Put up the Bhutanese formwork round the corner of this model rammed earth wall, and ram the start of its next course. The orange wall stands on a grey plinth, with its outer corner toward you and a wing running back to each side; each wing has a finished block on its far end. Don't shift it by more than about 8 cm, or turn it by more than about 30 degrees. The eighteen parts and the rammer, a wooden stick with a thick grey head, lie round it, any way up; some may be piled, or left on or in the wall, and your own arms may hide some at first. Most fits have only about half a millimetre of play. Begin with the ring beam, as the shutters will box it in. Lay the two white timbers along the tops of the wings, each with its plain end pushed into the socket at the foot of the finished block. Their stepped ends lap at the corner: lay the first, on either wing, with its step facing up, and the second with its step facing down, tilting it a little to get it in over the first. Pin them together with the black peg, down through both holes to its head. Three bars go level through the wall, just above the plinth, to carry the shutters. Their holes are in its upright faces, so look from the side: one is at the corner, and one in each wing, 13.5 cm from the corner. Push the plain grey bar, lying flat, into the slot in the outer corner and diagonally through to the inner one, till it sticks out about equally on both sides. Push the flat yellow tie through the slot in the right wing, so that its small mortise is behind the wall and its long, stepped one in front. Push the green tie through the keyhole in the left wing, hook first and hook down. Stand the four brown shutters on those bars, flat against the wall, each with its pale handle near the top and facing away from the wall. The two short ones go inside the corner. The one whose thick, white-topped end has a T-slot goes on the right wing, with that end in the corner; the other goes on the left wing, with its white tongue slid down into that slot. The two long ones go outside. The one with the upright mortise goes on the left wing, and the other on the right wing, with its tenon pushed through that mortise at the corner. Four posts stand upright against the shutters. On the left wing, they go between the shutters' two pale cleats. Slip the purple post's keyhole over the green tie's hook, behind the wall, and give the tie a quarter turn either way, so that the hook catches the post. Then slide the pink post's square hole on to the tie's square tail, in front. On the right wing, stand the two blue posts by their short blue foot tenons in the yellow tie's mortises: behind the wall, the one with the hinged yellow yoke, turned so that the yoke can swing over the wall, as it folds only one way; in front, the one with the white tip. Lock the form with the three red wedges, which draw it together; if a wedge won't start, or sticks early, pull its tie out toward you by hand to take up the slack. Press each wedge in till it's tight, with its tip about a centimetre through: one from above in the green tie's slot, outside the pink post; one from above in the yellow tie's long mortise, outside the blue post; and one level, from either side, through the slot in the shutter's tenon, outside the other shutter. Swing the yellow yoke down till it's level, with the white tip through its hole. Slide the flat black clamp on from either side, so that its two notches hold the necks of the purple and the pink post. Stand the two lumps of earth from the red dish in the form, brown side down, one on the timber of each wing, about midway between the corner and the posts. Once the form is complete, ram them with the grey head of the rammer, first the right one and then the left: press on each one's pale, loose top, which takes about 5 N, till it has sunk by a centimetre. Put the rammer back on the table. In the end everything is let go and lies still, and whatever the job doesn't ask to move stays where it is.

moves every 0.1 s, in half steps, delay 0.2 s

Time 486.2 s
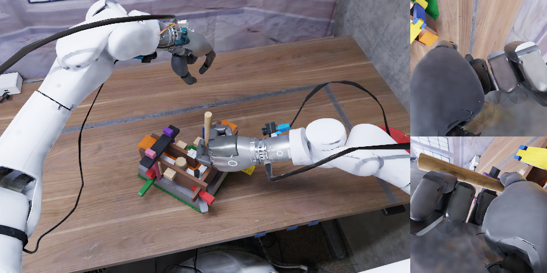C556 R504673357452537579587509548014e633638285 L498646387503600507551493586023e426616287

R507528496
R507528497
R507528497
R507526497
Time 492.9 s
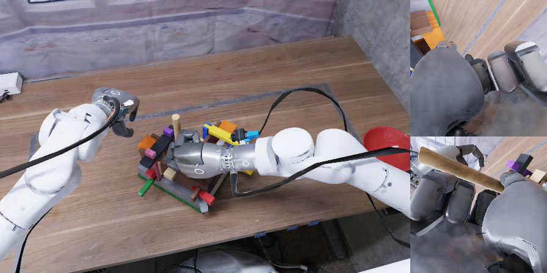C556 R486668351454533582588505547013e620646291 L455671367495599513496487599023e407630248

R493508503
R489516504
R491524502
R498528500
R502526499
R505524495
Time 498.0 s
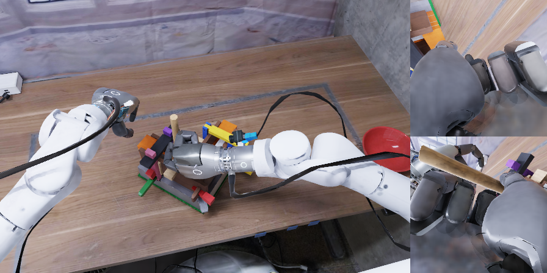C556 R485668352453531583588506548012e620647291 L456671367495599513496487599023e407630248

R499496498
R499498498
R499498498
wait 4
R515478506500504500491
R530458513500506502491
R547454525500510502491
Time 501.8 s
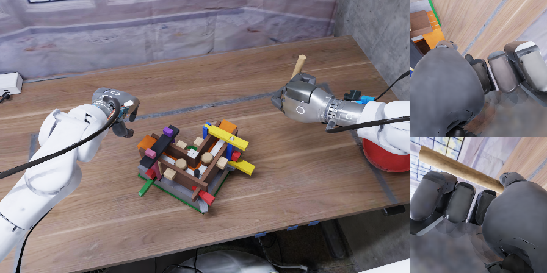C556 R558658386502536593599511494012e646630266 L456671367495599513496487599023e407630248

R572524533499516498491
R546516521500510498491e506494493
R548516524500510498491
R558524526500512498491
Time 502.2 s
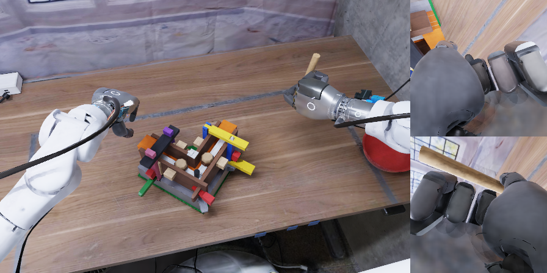C556 R568661391509536593598511486012e646631264 L456671367495599513496487599023e407630248

R572528533500516498491
R546520521500510500491
R544522521500510498491
R554528525500512498491
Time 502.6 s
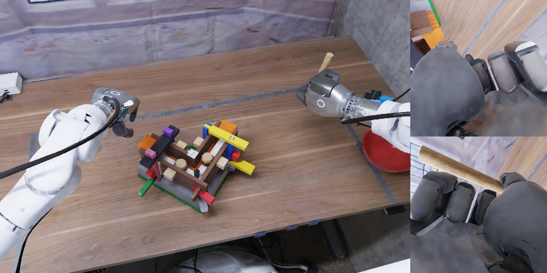C556 R578665396516535592597511479012e646631263 L456671367495599513496487599023e407630248

R567536530500514498491
R544522521500508498491
R543526518500508498491
R552530524500510498491
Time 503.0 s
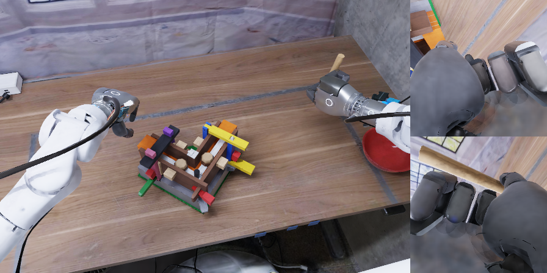C556 R587670401524534591595510472012e645633263 L456671367495599513496487599023e407630248

R565540528500514498491
R543526518500510498491
R541530518500508498491e498500508
R550536524500510498491e495502511
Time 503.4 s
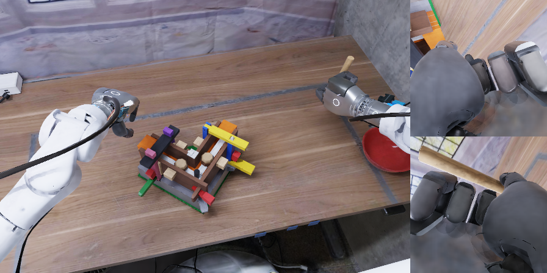C556 R597675405530534589593509465012e644634263 L456671367495599513496487599023e407630248

R562548527501512496491
R539532517501508496491
R536536515500508498491
R544542521500510498491
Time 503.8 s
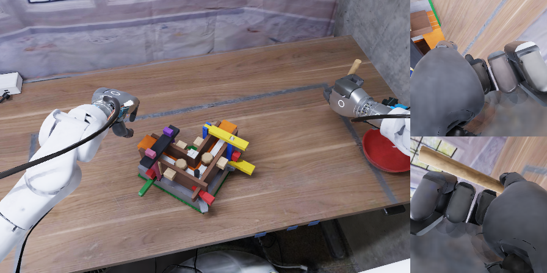C556 R605682409536532587591508459012e643636265 L456671367495599513496487599023e407630248

R552556522500510498491
R533536516500506498491
R524534510500506498491
R522536511
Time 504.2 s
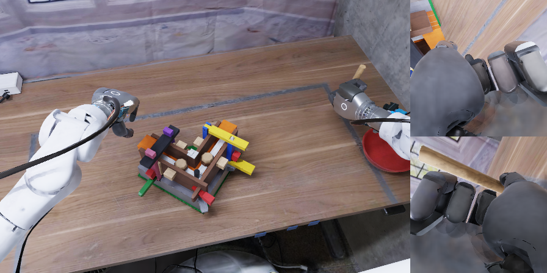C556 R613690413541532585589507454012e640639266 L456671367495599513496487599023e407630248

R525542508499504498491
R523534507
R515518508500502498491
R511518505
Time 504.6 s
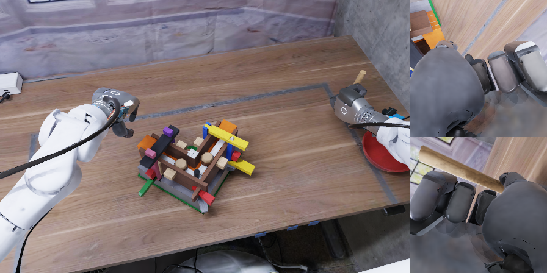C556 R616697414544531584588507452012e638642268 L456671367495599513496487599023e407630248

R508518502
R508520500500502500491
R508518502
R508518502
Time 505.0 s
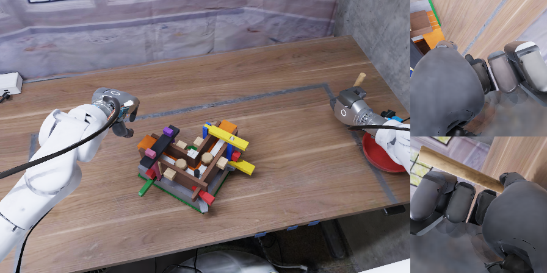C556 R618700415544531584587506452012e636643269 L456671367495599513496487599023e407630248

R508516502
R506514501
R506508501
R506502499
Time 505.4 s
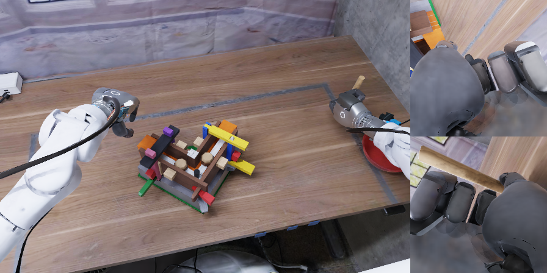C556 R618703415545531584587507451012e635645270 L456671367495599513496487599023e407630248

R506500499
R504500499
R504500501
R504500501
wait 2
R502508500
R502514500
R498514500
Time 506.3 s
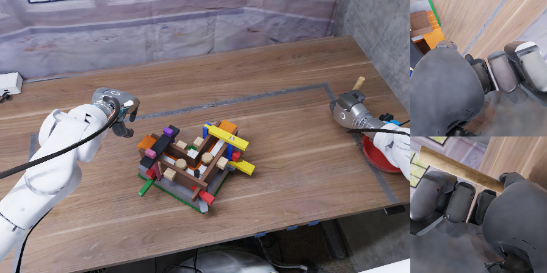C556 R619704416545531584587506451012e635645270 L456671367495599513496487599023e407630248

R496514499
R498514500
R498514500
R498514500
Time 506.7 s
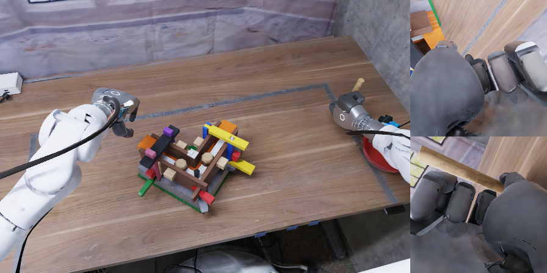C556 R619706416545530584587506451012e634646270 L456671367495599513496487599023e407630248

R498514501
R498514500
R496508499
R496504499
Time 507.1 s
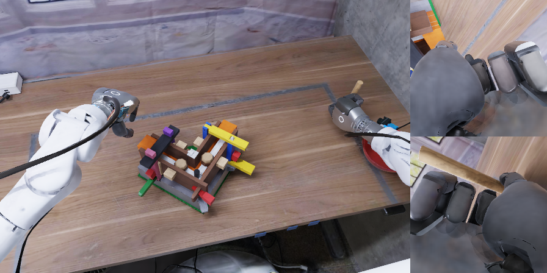C556 R619708416545530584587506451012e633647271 L456671367495599513496487599023e407630248

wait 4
R500500500500502500514
hold
R498498500500500500507
hold
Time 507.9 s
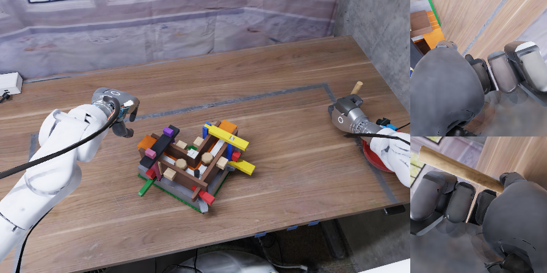C556 R619709416546530584587506450016e633647271 L456671367495599513496487599023e407630248

hold
hold
hold
R501498496500500500516
R501494496500500500516
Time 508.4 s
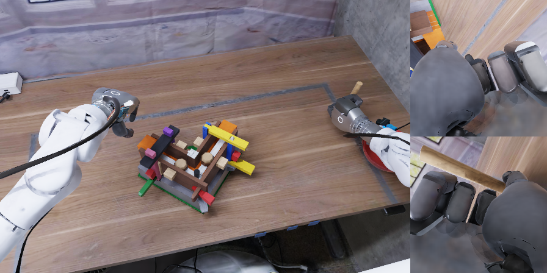C556 R619709416546530584587506451020e633647271 L456671367495599513496487599023e407630248

R496490489500500500508
R492488482
R487492474
R488494473
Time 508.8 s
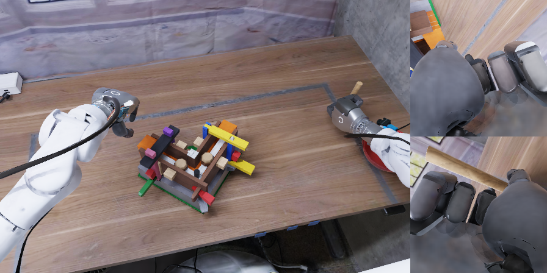C556 R618707414545530584587507451034e634646269 L456671367495599513496487599023e407630248

R487494476
R493494486
R494496488
R496494489
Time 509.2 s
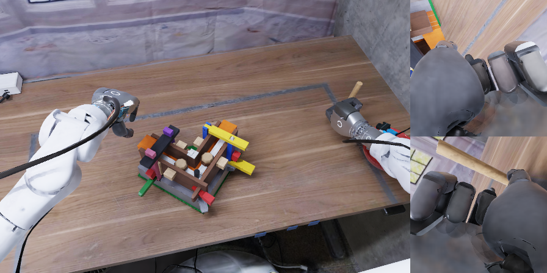C556 R616706410545530584587506451034e636646265 L456671367495599513496487599023e407630248

R493496486
R495496486
R495496486
R496496491
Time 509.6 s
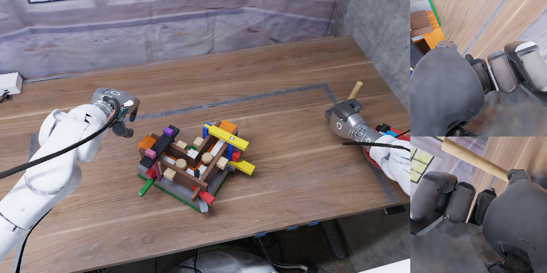C556 R615705407545530584587506451034e637645263 L456671367495599513496487599023e407630248

R497498495
hold
hold
hold
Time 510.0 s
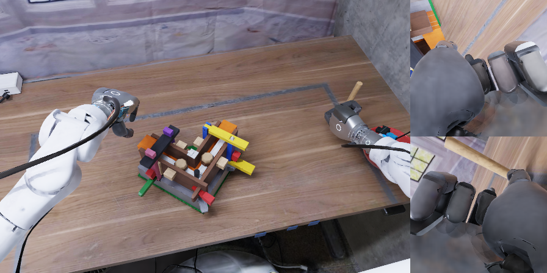C556 R614705406545530584587506451034e638645261 L456671367495599513496487599023e406630248

hold
R499486498499508506500 L479488491496496499500
R495472497499514512500 L459476482492494498500
R488466497499516514500 L437470479490492498500
R489472493498516516500 L429472477490492498500
R489476495498514516500 L431476480490490500500
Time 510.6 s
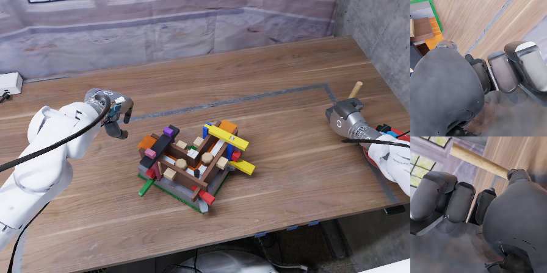C556 R614701405549533580583510445034e637645260 L451669364497600508494492599023e405627246

R489478495498514516500 L429482477490490498500
R489476495496516516500 L430484475491492496500
R489472495496518516500 L422484475493490496500
R492480500500510510500 L448492484494494499500
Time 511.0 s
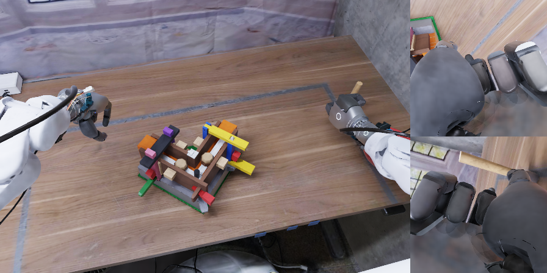C556 R612697404554541573574517435034e636647259 L439665359500600500489500599023e401621242

R490480500499508512500 L447494481495494497500e499498479
R493480496496514516500 L442494474493494494500e499498471
R488472497496516518500 L426492472494490492500
R492480500499510512500 L451498480495494497500
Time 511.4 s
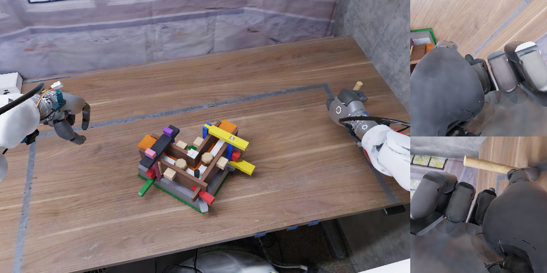C556 R611694403557548567566522428034e634649258 L428662355503600496485505599023e399616236

R492480500499510512500 L445496479497494497500
R493480496494514515500 L443496472497496493500e502512472
R488472497493514519500e491506512 L421494469497492495500e506522473
R491478502499508512500 L456504479497494493500
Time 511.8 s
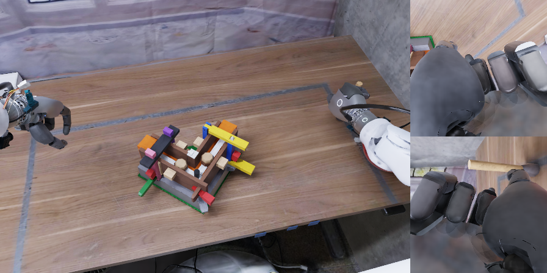C556 R610690402558555560557526422034e632651259 L418661350507600493482508598023e398613231

R494480501497508512500 L456506479497496493500
R491480496494512515500 L445502473500496492500
R488470497493514519500 L423498470500492492500e507524481
R492480500497508512500 L450504478499494496500e510534494
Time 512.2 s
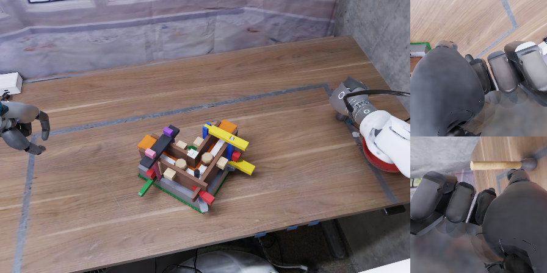C556 R608687401556563553548528417034e631652261 L408660346511599492479510597023e399616227

R494476501497508514500 L459506482502496492500
R491474496491514521500 L448506476504498493500
R490470500493512519500 L444506477503496495500
R487468501493512521500 L457518482501496494500
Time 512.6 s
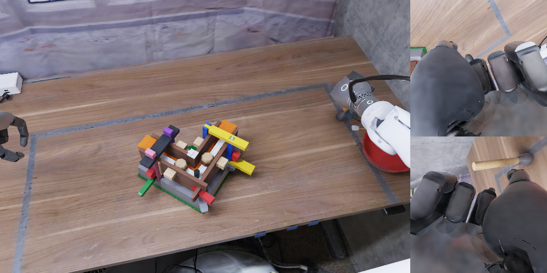C556 R607683400553572545538528412034e628654263 L397660341515599493477510597023e400619225

R487468495487514528500 L463526483501498494500
R484458496486514532500 L476520488
R488456497487514530500 L491508496e506516501
R488458497484512531500 Le504516501
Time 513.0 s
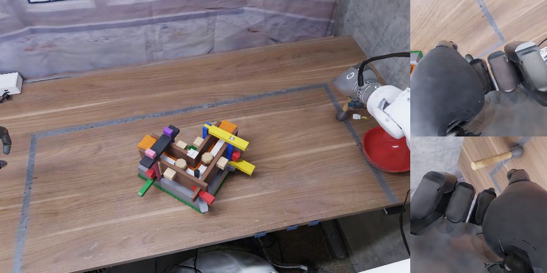C556 R604678398543584534524525406034e624655269 L388663338518598495476510597023e400620223

R488462497484510533500 L501496502
R490462498484508533500e508478537 L500496502
R488464497484506533500e519472533
R495464497483504531500
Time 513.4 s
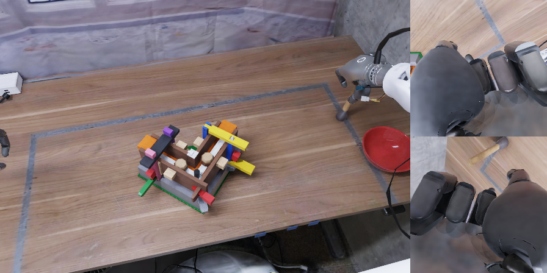C556 R601670396524595520513518402034e622654276 L388664337519598495476510597023e401622223

R493466496483502531500
R493466496483500531500e527462525
R493468496484500531500e537454517
R502484499490500518500
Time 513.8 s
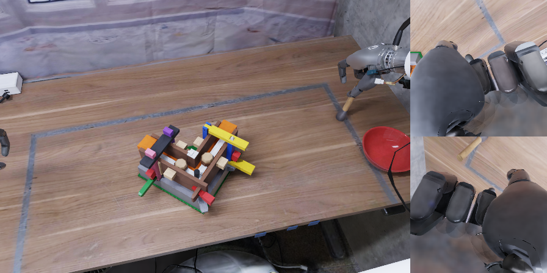C556 R597663394502600507509507401034e624649283 L388663337519598495476510597023e401622223

R499490498490498516500
R493488496489496520500e525466508
R496482499490496518500e534458504
R506496499492498508500
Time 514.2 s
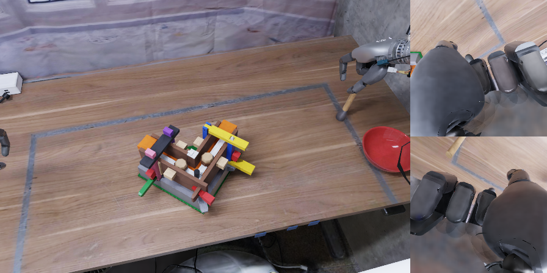C556 R595659393486599499511501401034e629643285 L388663337519598495476510597023e401622223

R500500498493498511500
R495496497492494515500e520470501
R495492497492494517500e527462500
R503504497491496512500
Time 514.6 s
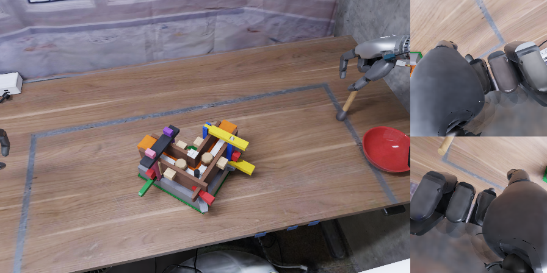C556 R594657392476597493515497401034e633638286 L388663337519598495476510597023e401622223

R499516496491496512500
R498510500496498507500e510484500
R500504502e513484497
R504506499
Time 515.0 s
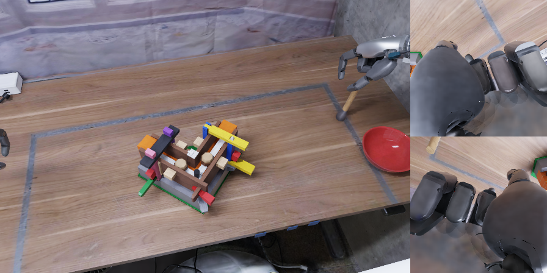C556 R593656392468594488519494402034e635634287 L388663337519598495476510597023e401622223

R502506499
R502504500
hold
hold
